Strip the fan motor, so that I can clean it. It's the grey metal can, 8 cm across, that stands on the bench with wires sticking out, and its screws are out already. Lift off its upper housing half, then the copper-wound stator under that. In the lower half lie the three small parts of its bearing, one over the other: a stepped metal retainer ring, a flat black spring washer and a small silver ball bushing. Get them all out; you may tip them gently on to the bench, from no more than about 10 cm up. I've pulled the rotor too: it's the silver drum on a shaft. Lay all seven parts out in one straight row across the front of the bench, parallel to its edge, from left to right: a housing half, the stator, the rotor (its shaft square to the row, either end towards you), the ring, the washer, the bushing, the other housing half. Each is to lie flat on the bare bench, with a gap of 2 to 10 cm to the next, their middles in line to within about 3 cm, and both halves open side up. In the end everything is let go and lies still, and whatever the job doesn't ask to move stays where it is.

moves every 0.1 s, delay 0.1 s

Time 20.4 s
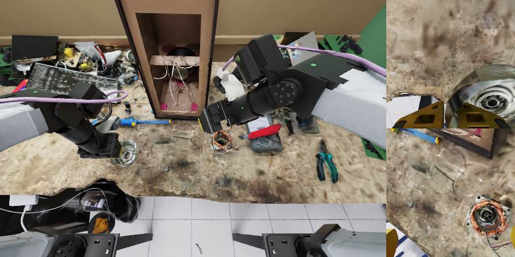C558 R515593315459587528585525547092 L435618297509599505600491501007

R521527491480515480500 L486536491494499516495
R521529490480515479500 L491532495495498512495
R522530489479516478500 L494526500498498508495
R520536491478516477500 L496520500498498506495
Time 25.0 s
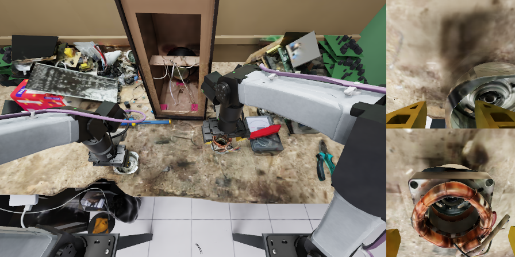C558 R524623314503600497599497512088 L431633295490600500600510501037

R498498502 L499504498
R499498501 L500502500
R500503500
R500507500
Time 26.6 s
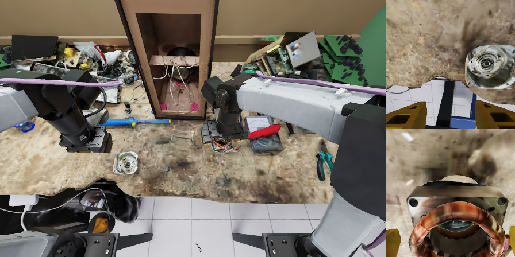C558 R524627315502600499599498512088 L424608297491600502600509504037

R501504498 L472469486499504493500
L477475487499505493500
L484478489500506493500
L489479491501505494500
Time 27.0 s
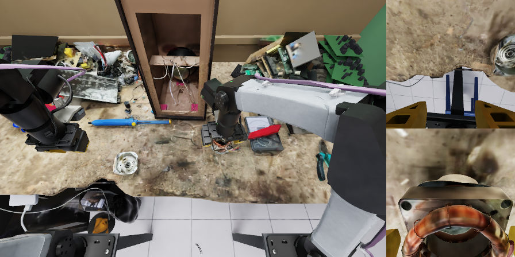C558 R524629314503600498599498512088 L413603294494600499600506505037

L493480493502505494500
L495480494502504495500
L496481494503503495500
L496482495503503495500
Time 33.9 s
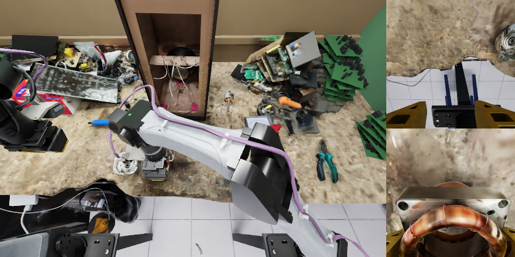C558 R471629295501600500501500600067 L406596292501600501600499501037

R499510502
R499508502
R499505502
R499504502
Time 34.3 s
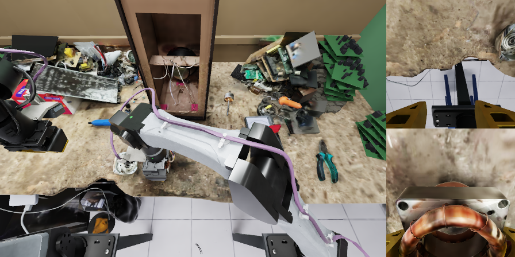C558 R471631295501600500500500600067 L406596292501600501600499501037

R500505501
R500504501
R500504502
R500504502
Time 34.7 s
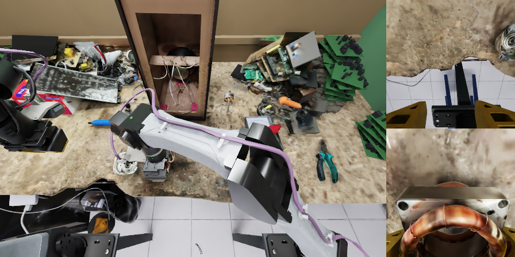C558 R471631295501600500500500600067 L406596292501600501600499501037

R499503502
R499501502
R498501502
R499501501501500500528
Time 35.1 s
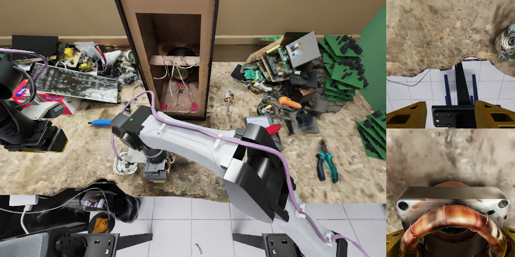C558 R471633295502600499500501600067 L406596292501600501600499501037

R500501501501500499528
R501501501501500499523
hold
hold
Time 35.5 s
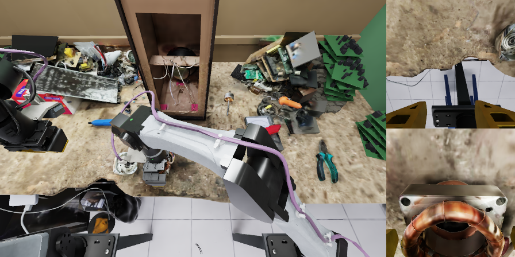C558 R470633295502600500500500600092 L406596292501600501600499501037

hold
hold
hold
hold
hold
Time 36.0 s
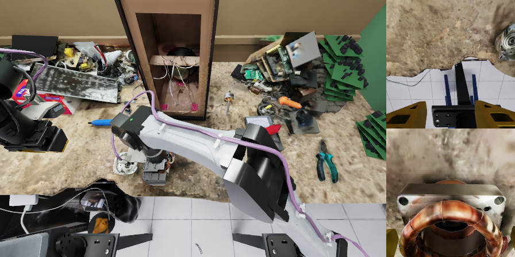C558 R471633295502600500500500600092 L406596292501600501600499501037

hold
R500491499
R500482499
R500471499
R503466498
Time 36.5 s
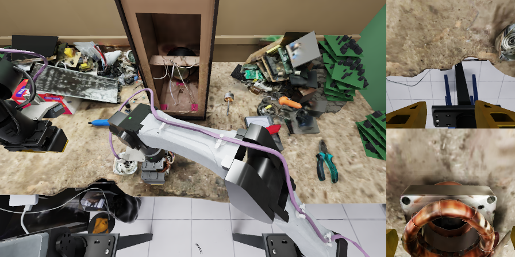C558 R469630296500600502499498600092 L406596292501600501600499501037

R508462496500506499500
R512461494501512500500
R520467495503519502500
R523461498506523506500
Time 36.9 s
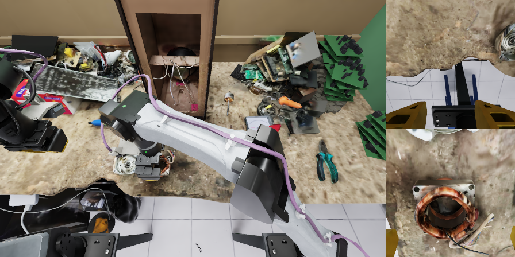C558 R468622297499600504504496600092 L406596292501600501600499501037

R527460503509525510500
R523463510512526514500
R523474514513527515500
R524483517513528515500
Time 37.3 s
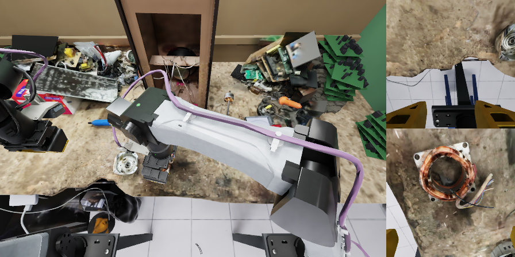C558 R478614294497599510523491597092 L406596292501600501600499501037

R526487521513528516500
R525486523514528517500
R524484523515528518500
R523483522516528518500
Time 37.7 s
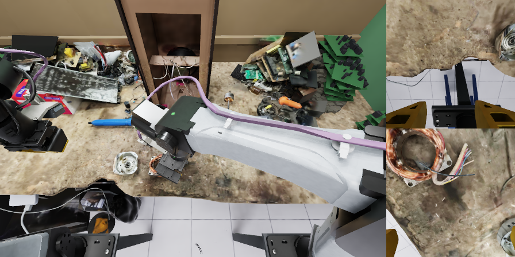C558 R489614296493598521546485588092 L406596292501600501600499501037

R524483521515528517500
R526484521515528517500
R527484522515528517500
R529485521515528517500
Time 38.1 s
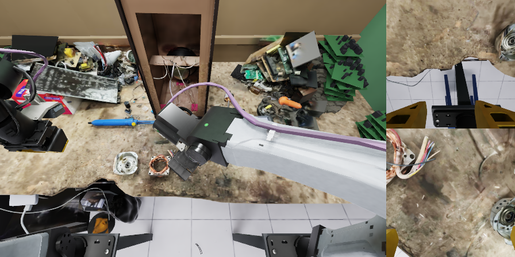C558 R497613298490594532564481575092 L406596292501600501600499501037

R529485521516528517500
R529485521516528517500
R530486521516528517500
R530486521516529517500
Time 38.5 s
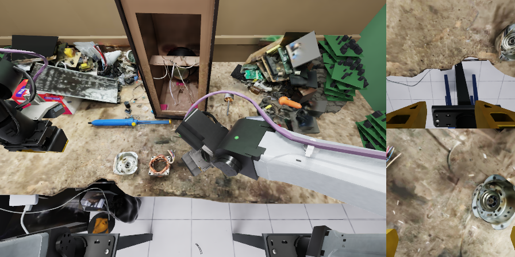C558 R509613301491588546583481553092 L406596292501600501600499501037

R530491520516529517500
R529494519516528517500
R524502518515526516500
R519504517514523514500
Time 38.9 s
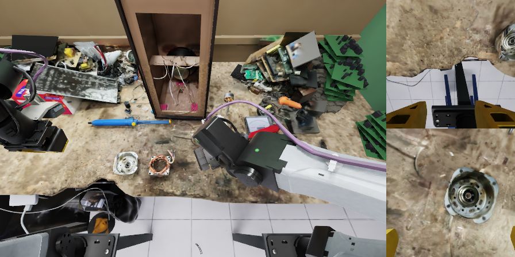C558 R519615304495583556594485530092 L406596292501600501600499501037

R513504516513520513500
R509499514512516512500
R507499513510513511500
R505501511509511509500
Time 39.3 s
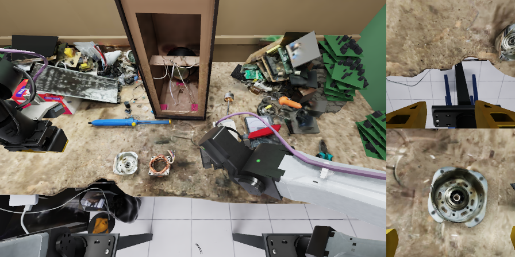C558 R523619305498578562598489516092 L406596292501600501600499501037

R505502509508510507500
R505504508507509506500
R505507507505508505500
R506509506505507504500
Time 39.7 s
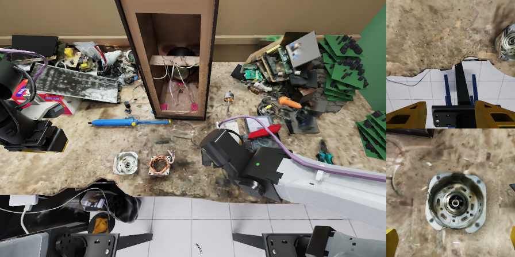C558 R523620307498575566599494509092 L406596292501600501600499501037

R505508505505507504500
R505504505504506504500
R504501505504505503500
R504499505504505503500
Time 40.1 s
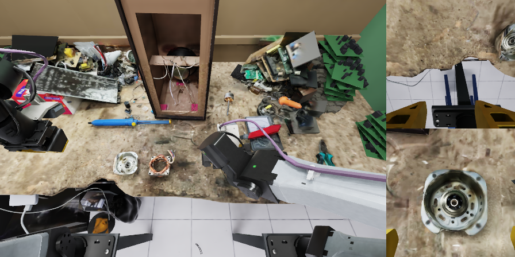C558 R524622307500575567600495507092 L406596292501600501600499501037

R504500504504504503500
R505500504503504503500
R505500504503504502500
R504499503503503502500
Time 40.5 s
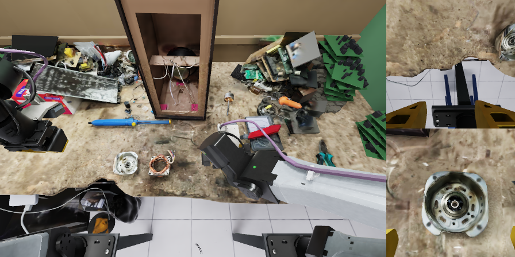C558 R524623307499574567600496505092 L406596292501600501600499501037

R502499503502503501500
R502499502
R501499501
hold
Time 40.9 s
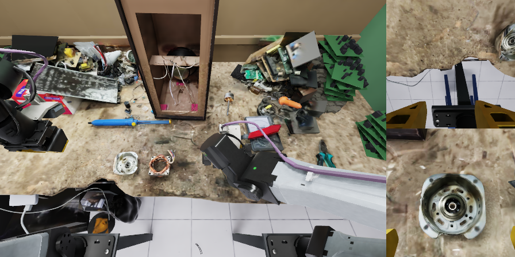C558 R524623308500572569600497503092 L406596292501600501600499501037

hold
hold
R499504504500502500500
R498509509500504500500
R497513513500504500500
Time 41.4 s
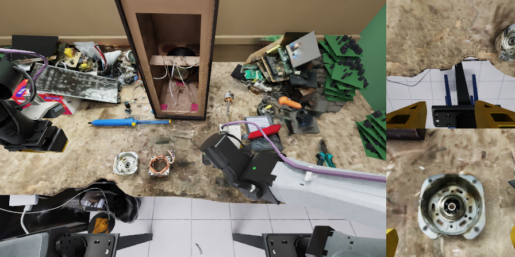C558 R525623308501572569600497502092 L406596292501600501600499501037

R497512516501503501500
R494502514502501503500
R492495511503500504500
R492493507502499503500
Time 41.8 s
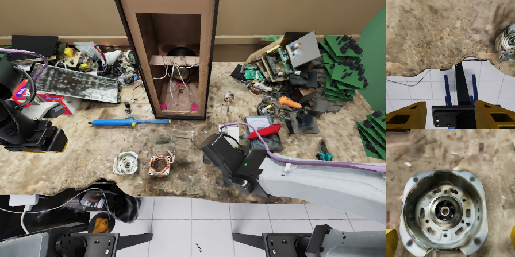C558 R526629310505573568600495498092 L406596292501600501600499501037

R493494505
R494495504
R494495504
R494499507
R495503510
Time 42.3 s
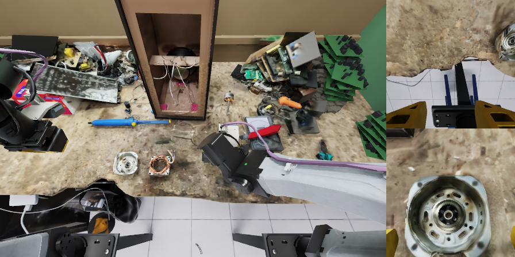C558 R525628311504572569600497497092 L406596292501600501600499501037

R496505508
R496506506
R495505506
R495506506
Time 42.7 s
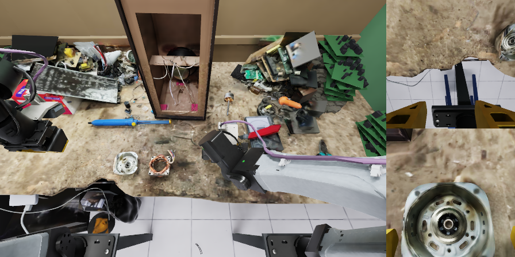C558 R525630314505572569600497496092 L406596292501600501600499501037

R495507506
R494507506
R494507506
R494505505
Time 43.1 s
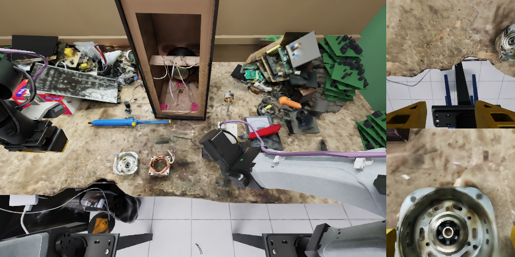C558 R526632315505572569600496496092 L406596292501600501600499501037

R494502503
R494500502
R494500501
R495500500
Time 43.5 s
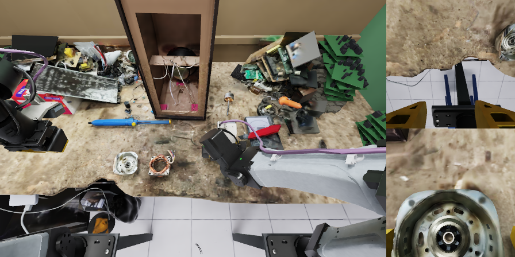C558 R525633316505572569600497496092 L406596292501600501600499501037

R495501500499498501460
R496501500499498500460
R498501500499499500460
R499501499500499500460
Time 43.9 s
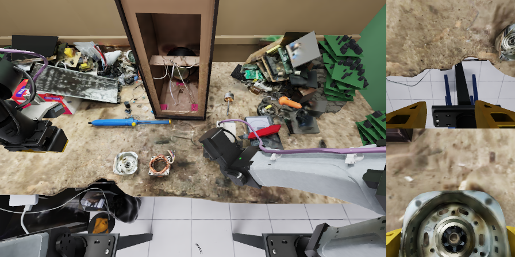C558 R524633317503572569600497498076 L406596292501600501600499501037

R500501499500500500460
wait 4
R500490499498501500490
R499480498497502500490
R497477496491506501490
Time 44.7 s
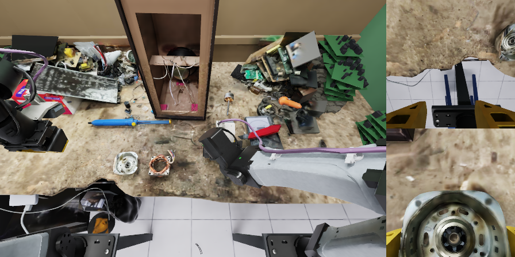C558 R524633317503572569600497498076 L406596292501600501600499501037

R497475493485510502490
R498477489480514503490
R502483484476516502490
R507494478473517501490
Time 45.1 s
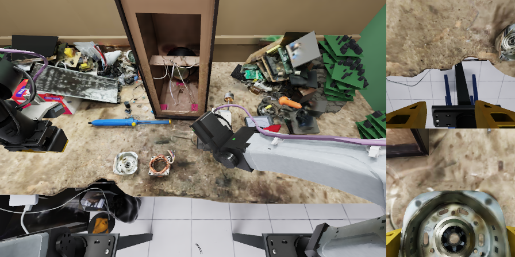C558 R518623319503579561600502492076 L406596292501600501600499501037

R511503474470517499490
R511507470469517501490
R507505469470517503490
R504502469471517505490
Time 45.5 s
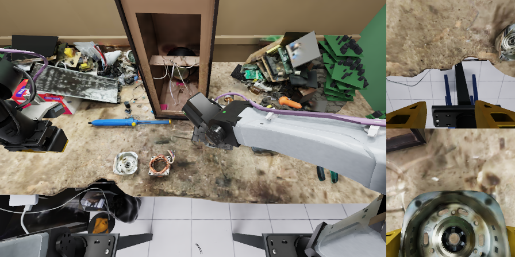C558 R516622316505591541597504477076 L406596292501600501600499501037

R501501470472517507490
R500501470472517507490
R499500469471517507490
R498499469471517507490
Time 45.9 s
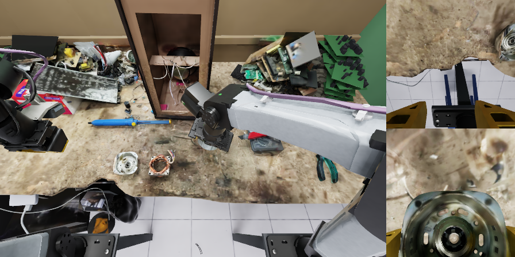C558 R512621312500598520592508462076 L406596292501600501600499501037

R497498469471517508490
R497497468471517508490
R496496468471516508490
R499496472476512505490
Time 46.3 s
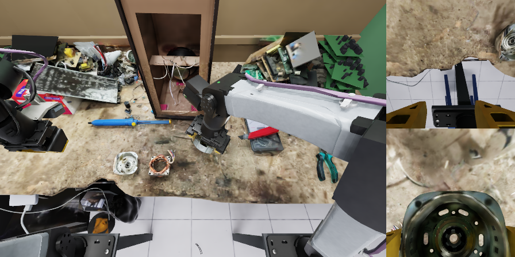C558 R509621309491600502586509450076 L406596292501600501600499501037

R499495473477511504490
R500495474478511504490
R499495475478511504490
R502495477482509502490
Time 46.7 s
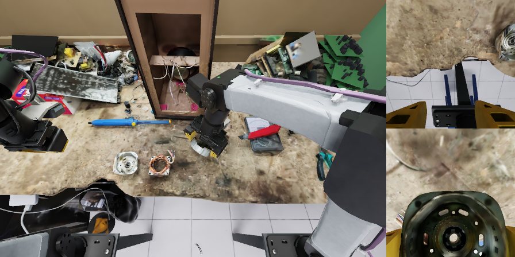C558 R506621306482598488580507440076 L406596292501600501600499501037

R502495478479509504490
R501494478476510508490
R502496480473511512490
R503496480472511514490
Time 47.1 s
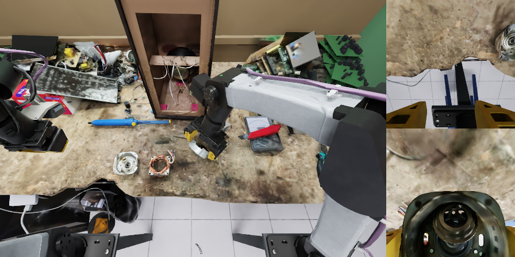C558 R504621304472593477574506433076 L406596292501600501600499501037

R502496479471508516490
R502497476470504517490
R502498474469501519490
R501496473469499520490
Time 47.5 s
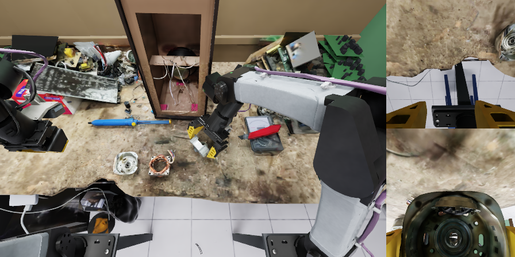C558 R504622304455582464568505426076 L406596292501600501600499501037

R500492474470498521490
R499487476471498521490
R498483480474499519490
R498479482477500517490
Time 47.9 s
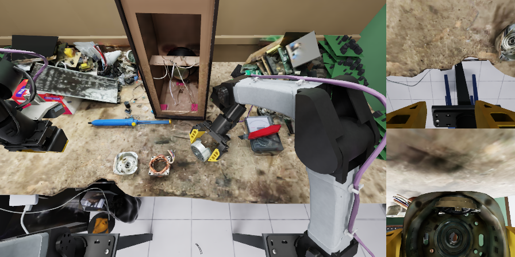C558 R504625302443563448569503427076 L406596292501600501600499501037

R499478482481501512490
R500478483484502507490
R500480485485502504490
R501482486486502502490
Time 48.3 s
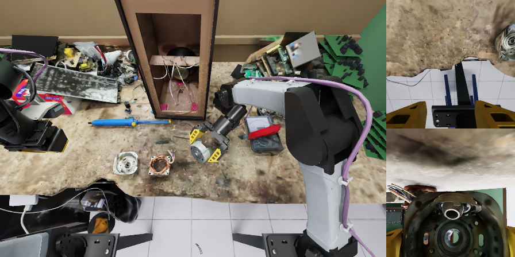C558 R504625301438553443570505429076 L406596292501600501600499501037

R501483487486503501490
R502484487486503500490
R502486488487503499490
R503489489489502499490
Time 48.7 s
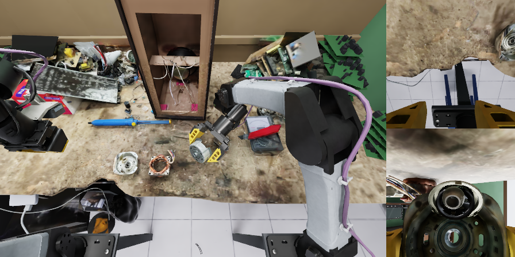C558 R503622300435549441569505428076 L406596292501600501600499501037

R503493491492501498490
R503496493494500498490
R502498495496500498490
R502499497
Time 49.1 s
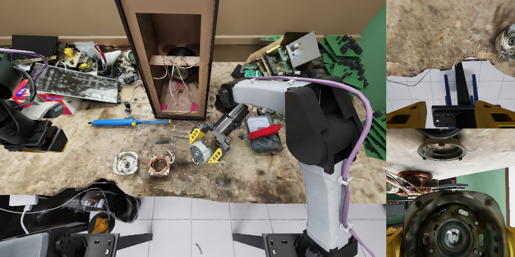C558 R503620298435545439568500427076 L406596292501600501600499501037

hold
hold
hold
hold
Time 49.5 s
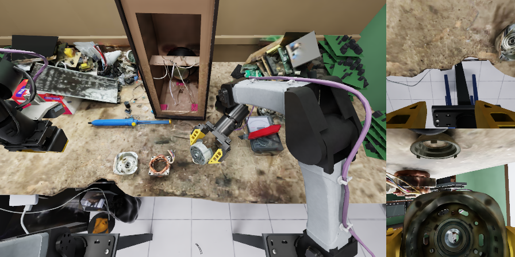C558 R504620297435544438568498427076 L406596292501600501600499501037

R503500500503500496490
R505500500506500493490
R509498500511500488490
R513496500517499484490
R514491501521499482490
R515490504524499481490
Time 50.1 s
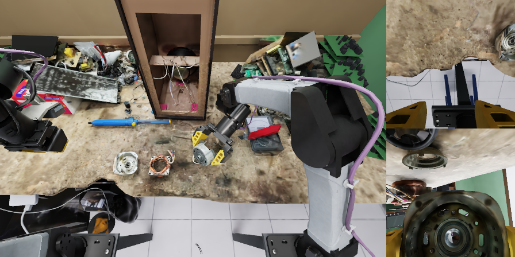C558 R507620297440554440567494426076 L406596292501600501600499501037

R515494503524499479490
R517498502524498478490
R524500501525496480490
R531501502526493481490
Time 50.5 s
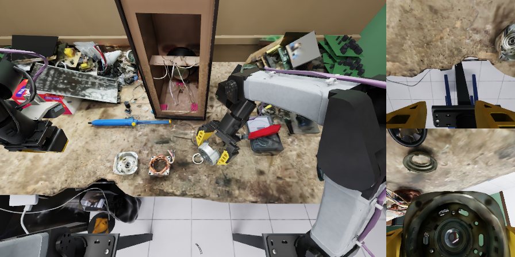C558 R511617296453573450569494427076 L406596292501600501600499501037

R537501503527491483490
R539501504528488484490
R540501505528486484490
R541500506529485485490
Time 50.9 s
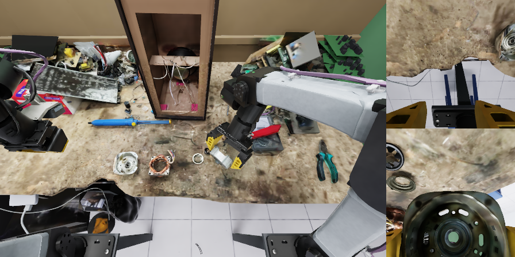C558 R522617293470587460573494432076 L406596292501600501600499501037

R541500508529485485490
R542499508529484485490
R541499511530484485490
R541499512530484485490
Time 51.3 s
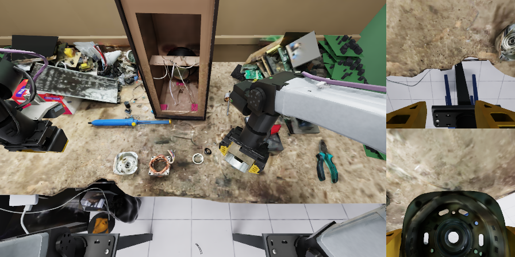C558 R533617291484594471580495441076 L406596292501600501600499501037

R542499514531484486490
R542499516532485486490
R541499519534485488490
R541499522535485490490
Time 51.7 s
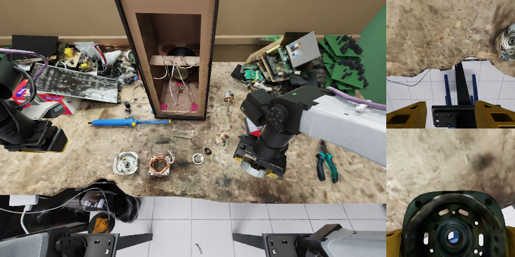C558 R546618288500599490589496455076 L406596292501600501600499501037

R540499525535486491490
R539498527536486491490
R538496528536485491490
R538494528537485490490
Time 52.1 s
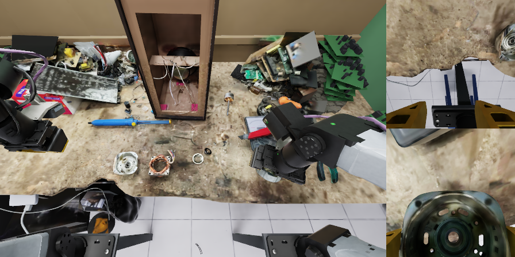C558 R559620286505599511594499466076 L406596292501600501600499501037

R537492529537485490490
R537491530538485490490
R536493531537485490490
R534494531537485489490
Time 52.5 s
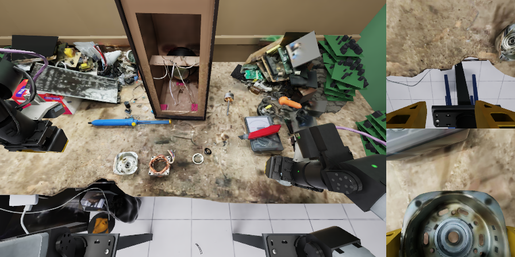C558 R571623286506594534597502477076 L406596292501600501600499501037

R521499532534485491490
R510501533531486492490
R503500533528488494490
R502494534527491495490
